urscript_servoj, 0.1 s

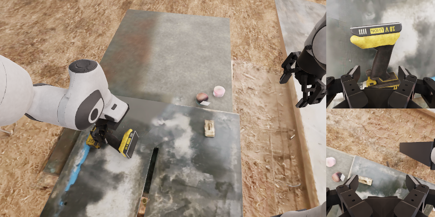R joints 0 -42 0 -153 -1 112 46, 332 -383 319, 2 -1 -100, -100 1 -2, 85. L joints -14 9 -10 -140 3 150 53, 442 177 97, 0 0 -100, -83 56 0, 70. Camera 7 61 782, 59 -12 -80, -19 -98 0
servoj([-0.0045, -0.7257, -0.0005, -2.6670, -0.0113, 1.9567, 0.8005]) # right
rq_move(0) # right
servoj([-0.2466, 0.1649, -0.1793, -2.4470, 0.0474, 2.6101, 0.9209]) # left
rq_move(45) # left

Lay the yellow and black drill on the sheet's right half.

servoj([-0.2561, 0.2769, -0.1613, -2.4469, 0.0937, 2.7146, 0.8766]) # left
